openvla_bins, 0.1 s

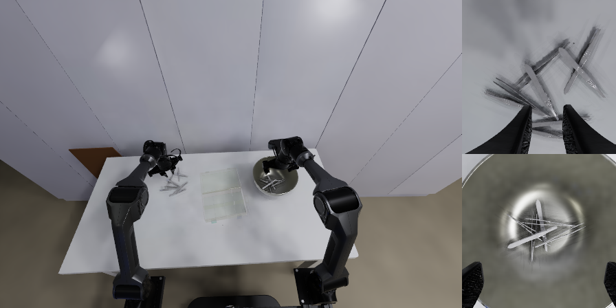R 209 72 917, -3 47 88, 99 -11 9, 100. L -299 92 988, -2 55 83, 82 -47 33, 23. Camera 913, -1 -62 -78

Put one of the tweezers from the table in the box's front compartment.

128 128 128 128 128 128 255 128 130 131 127 122 120 57
